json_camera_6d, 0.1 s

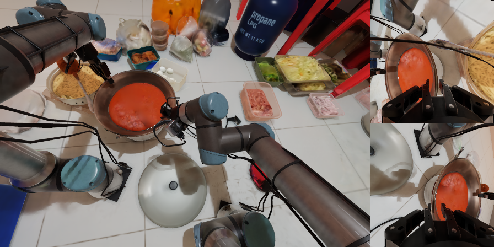R -83 -18 644, -53 9 84, -63 -71 -32, 33. L -366 -204 709, 33 68 65, -76 -22 62, 33. Camera 773, 12 -46 -88
{"right": {"position": [-0.083, -0.018, 0.644], "rotation": [-0.569, 0.700, -0.432, -0.628, -0.709, -0.322], "gripper": 0.033}, "left": {"position": [-0.366, -0.204, 0.709], "rotation": [-0.562, 0.699, -0.442, -0.757, -0.220, 0.615], "gripper": 0.033}}

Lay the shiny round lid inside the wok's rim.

{"right": {"position": [-0.079, -0.017, 0.640], "rotation": [-0.569, 0.699, -0.433, -0.628, -0.709, -0.320], "gripper": 0.032}, "left": {"position": [-0.367, -0.206, 0.707], "rotation": [-0.562, 0.699, -0.442, -0.758, -0.220, 0.615], "gripper": 0.032}}
